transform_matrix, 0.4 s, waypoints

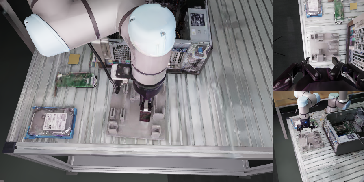R 442 409 156, 0 0 -100, -100 6 0, 90. Camera 682 388 700, -46 -1 -89, -3 100 0
matrix: -0.063 -0.998 -0.002 0.442 -0.998 0.063 0.002 0.409 -0.002 0.002 -1.000 0.156; gripper: 0.090

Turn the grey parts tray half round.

matrix: -0.064 -0.998 0.000 0.443 -0.998 0.064 0.002 0.409 -0.002 0.000 -1.000 0.247
